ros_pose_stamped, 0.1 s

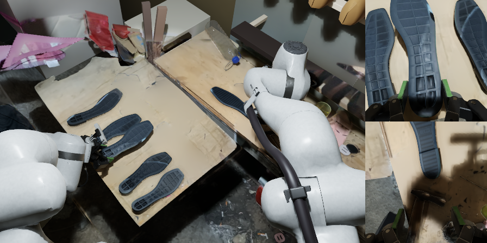R 653 -217 174, -3 -2 -100, 67 -74 -1, 74. L 471 386 62, 34 -44 -83, -80 -60 -1, 52. Camera -4 43 1206, 49 5 -87, 10 -99 0
right_pose: {position: {x: 0.6527, y: -0.2170, z: 0.1739}, orientation: {x: 0.933, y: 0.358, z: -0.018, w: 0.001}}
right_gripper: {position: 0.0739}
left_pose: {position: {x: 0.4710, y: 0.3860, z: 0.0622}, orientation: {x: 0.854, y: -0.430, z: 0.264, w: 0.127}}
left_gripper: {position: 0.0518}

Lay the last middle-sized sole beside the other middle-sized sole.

right_pose: {position: {x: 0.6949, y: -0.1911, z: 0.1462}, orientation: {x: 0.913, y: 0.405, z: -0.041, w: 0.000}}
right_gripper: {position: 0.0737}
left_pose: {position: {x: 0.4678, y: 0.3895, z: 0.0350}, orientation: {x: 0.852, y: -0.431, z: 0.267, w: 0.131}}
left_gripper: {position: 0.0128}
